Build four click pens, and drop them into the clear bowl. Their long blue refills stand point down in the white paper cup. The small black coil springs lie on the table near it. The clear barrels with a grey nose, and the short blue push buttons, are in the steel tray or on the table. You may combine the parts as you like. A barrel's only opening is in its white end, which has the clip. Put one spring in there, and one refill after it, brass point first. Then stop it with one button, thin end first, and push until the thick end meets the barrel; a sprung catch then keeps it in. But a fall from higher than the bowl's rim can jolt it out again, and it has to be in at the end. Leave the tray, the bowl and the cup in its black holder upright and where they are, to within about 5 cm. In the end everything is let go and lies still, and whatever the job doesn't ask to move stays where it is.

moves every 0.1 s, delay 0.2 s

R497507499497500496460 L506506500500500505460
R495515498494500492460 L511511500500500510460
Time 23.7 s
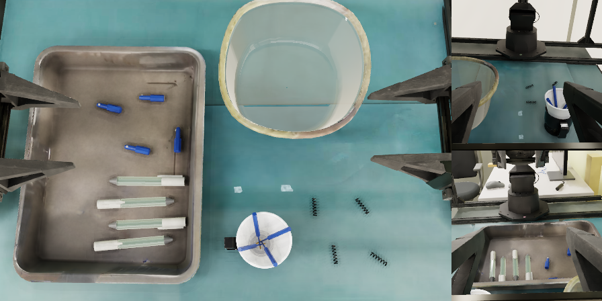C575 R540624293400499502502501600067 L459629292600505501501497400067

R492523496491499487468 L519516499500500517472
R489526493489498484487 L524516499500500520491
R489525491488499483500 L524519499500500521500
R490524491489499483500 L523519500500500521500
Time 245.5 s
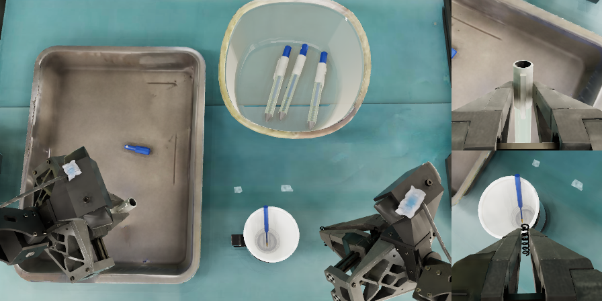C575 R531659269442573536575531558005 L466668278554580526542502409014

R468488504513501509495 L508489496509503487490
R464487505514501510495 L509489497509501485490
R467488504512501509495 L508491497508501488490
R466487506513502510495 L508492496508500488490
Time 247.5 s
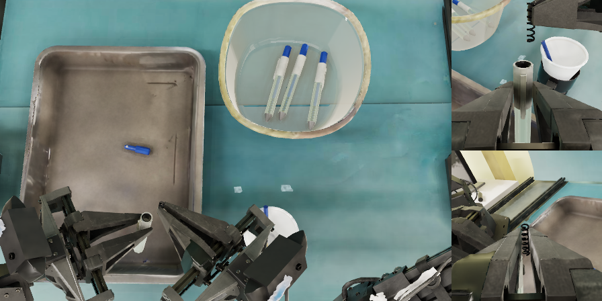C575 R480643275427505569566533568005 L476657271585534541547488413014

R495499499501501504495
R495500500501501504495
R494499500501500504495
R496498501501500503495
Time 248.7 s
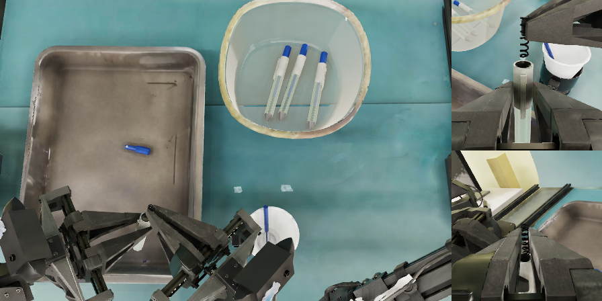C575 R477645274428500569565534568005 L476658271585533541547489412014

R500498501
R500497500
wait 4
R500500499
R500501498
R499502498
R499503498
R499505497
R499506497
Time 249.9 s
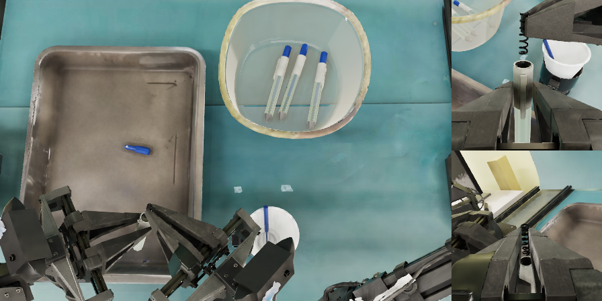C575 R477644274428500569565535568005 L476658271585533541547489412014

R498508498
R498510497
R498512497
R498513497
R498513497
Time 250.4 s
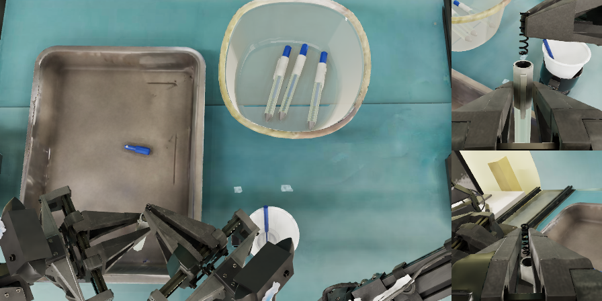C575 R477645274428500569565536567005 L476658271585533541547489412014

R498512497
R498511497
R499510497
R499508497
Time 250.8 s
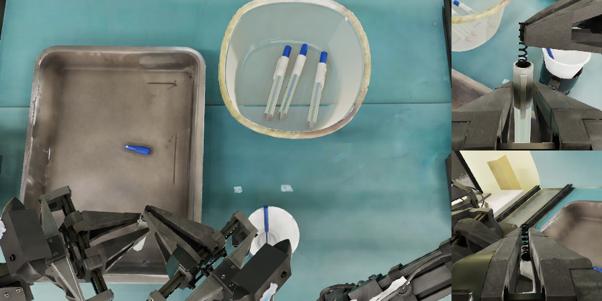C575 R476646274428500569565536567005 L476658271585533541547489412014

R499508497
R500507498
R500504499
R500504498
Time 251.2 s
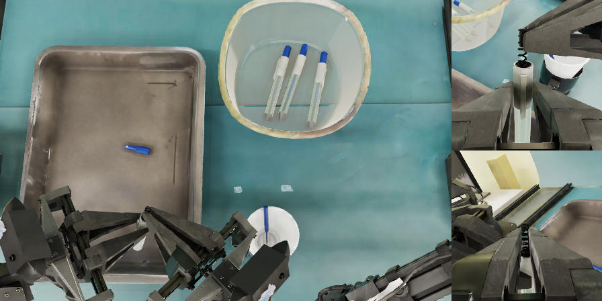C575 R476647274428499570565535567005 L476658271585534541547489412014

R500504499
R500503499
R500502499
hold
hold
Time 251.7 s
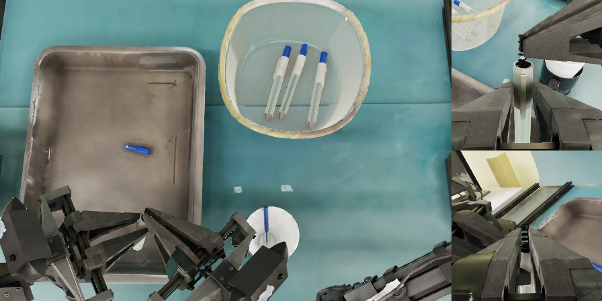C575 R476648274428500569565535568005 L476658271585534541547489412014

R501500499500500500517
R501499499500500500517
R500499500500500500513
hold
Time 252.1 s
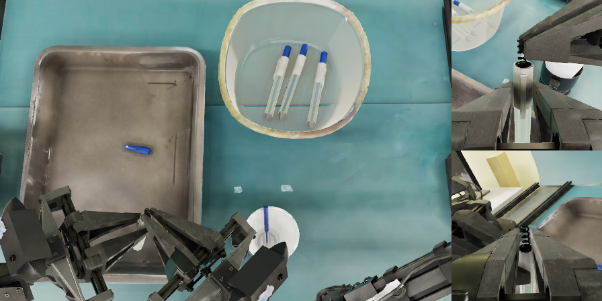C575 R476648274428500569565535567020 L476658271585533541546489412014

hold
hold
hold
R507496496500500499500
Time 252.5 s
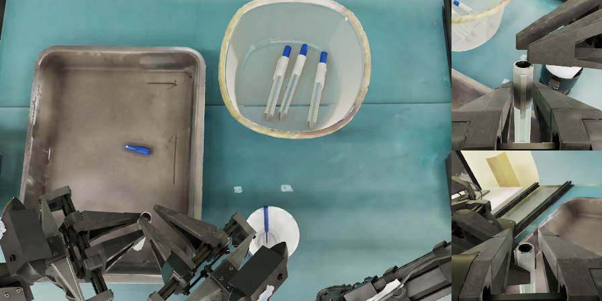C575 R476648274428500569565535567021 L476658271585533541546489412014

R513494492501500497500
R519493491504499490500
R521490492506498484500
R518493498506498481500
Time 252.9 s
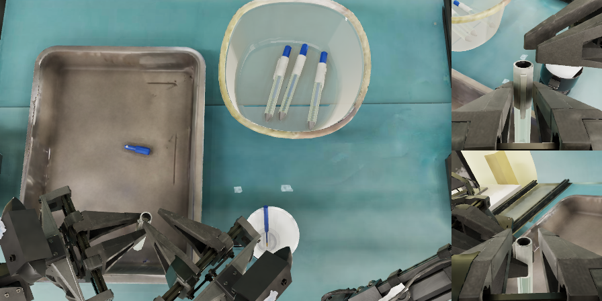C575 R480648271428504569567526569021 L476658271585533541546489412014

R514497502506497481500
R511501504506496480500
R510501504506496480500
R510501504506495480500
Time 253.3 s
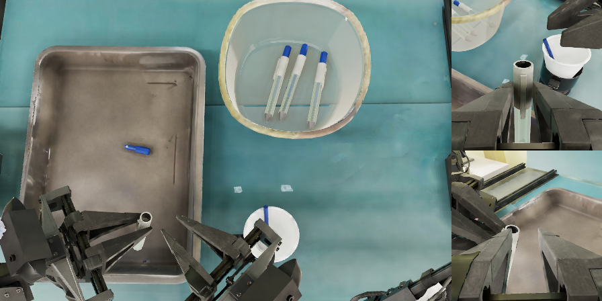C575 R484648270427514567568505573021 L476658271585533541546489412014

R510502504506495480500
R509502505505494481500
R510502507505494481500
R510502507505493481500
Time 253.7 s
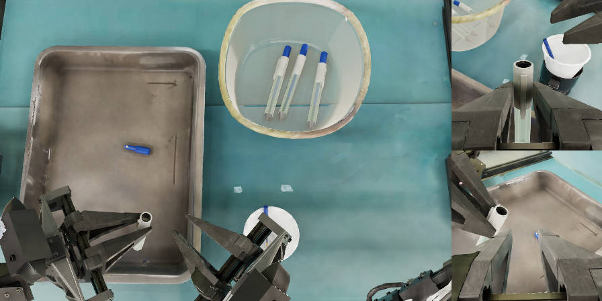C575 R487649270428529563559478578021 L476658271585533541547489412014

R510503509504493481500
R509503510504493481500
R510504510503493481500
R510504509503492482500
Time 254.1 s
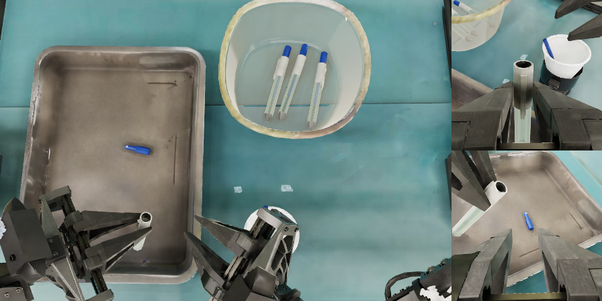C575 R491651271430542557542459581021 L476658271585533541547489412014

R510504508502491482500
R511504508501490482500
R511505509501490482500
R511505509500490482500
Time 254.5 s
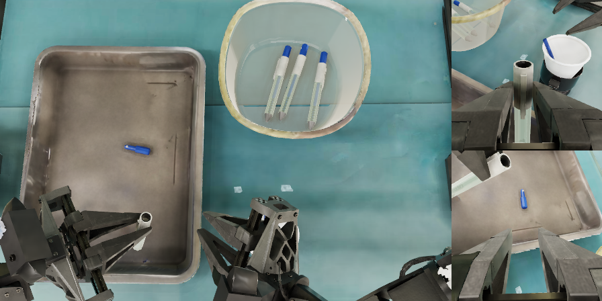C575 R494652271434554552522448582021 L476658271585533541547489412014

R511506508499490482500
R511505508498489483500
R512505508498489484500
R512505507497488484500
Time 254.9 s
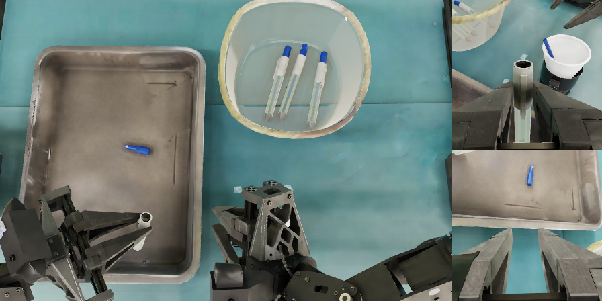C575 R498654273441568543496443582021 L476658271585533541547489412014

R512506506496488484500
R512506506496488485500
R511505506495487485500
R511505506495486486500
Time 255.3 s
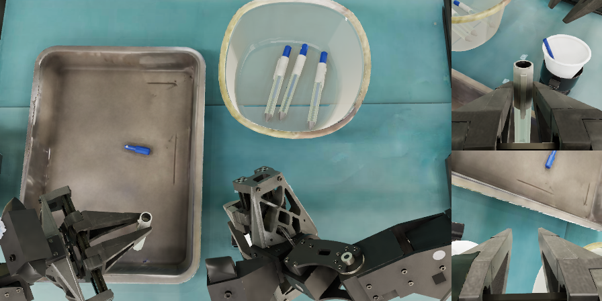C575 R503656274451581532466449579021 L476658271585533541547489412014

R511505506494487486500
R510504505494487487500
R510503504494486488500
R507501503493485489500
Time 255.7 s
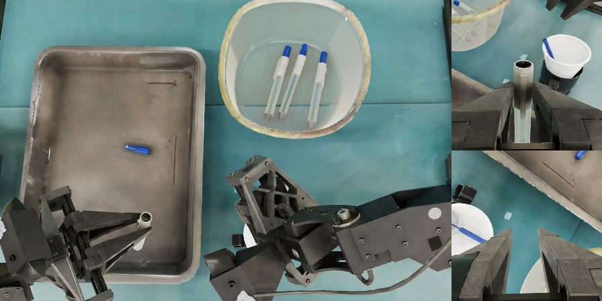C575 R507659276461590521444459572021 L476658271585533541547489412014

R506499503493485490500
R505500503493485490500
R504501502493484491500
R503503501493483491500
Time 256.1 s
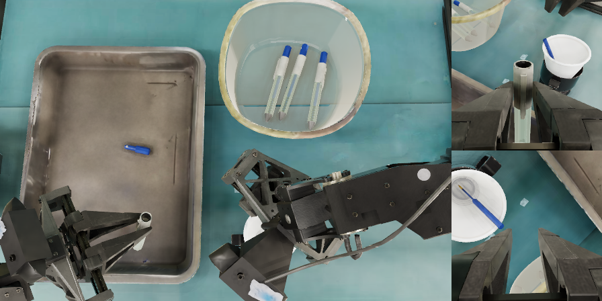C575 R511660277472596509423472558021 L476658271585533541547489412014

R502506501493483492500
R502507501492483492500
R501509501492483492500
R500508501492483493500
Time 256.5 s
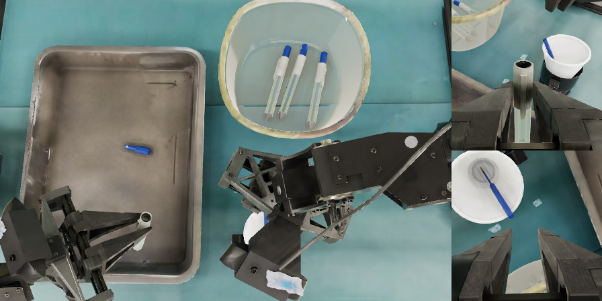C575 R514662278484599497407486535021 L476658271585533541547489412014

R500509500492483493500
R499509500492483494500
R499510500491483494500
R498506500493490497500
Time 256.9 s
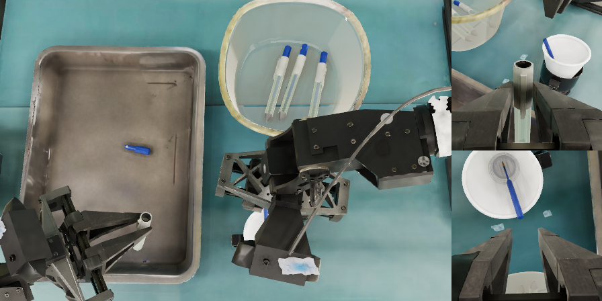C575 R515664278493599488401494514021 L476658271585533541547489412014

R497506500493490497500
R496507499492487497500
R497506500493491497500
R497505500494492498500
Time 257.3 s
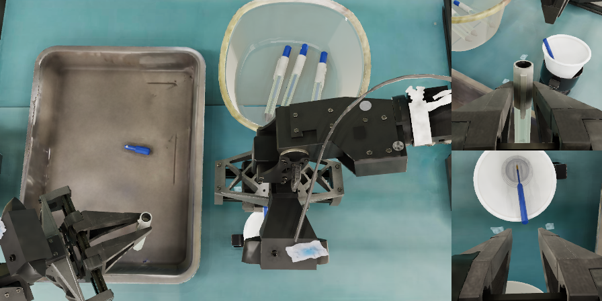C575 R516666278500598481400499495021 L476658271585533541547489412014

R497505499494491499500
R496504499495494499500
R496502500496499499500
R496501500497502500500
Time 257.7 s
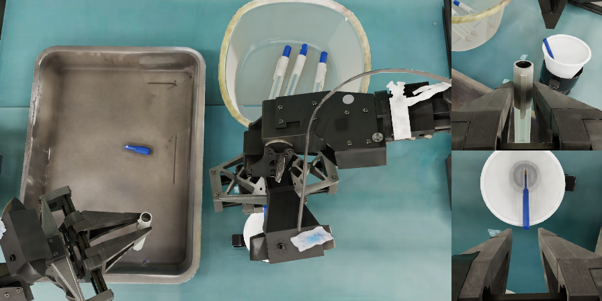C575 R516668278505597477402501482021 L476658271585533541547489412014

R497501500497502500500
R496501500497502500500
R497501501497502500500
R497501500
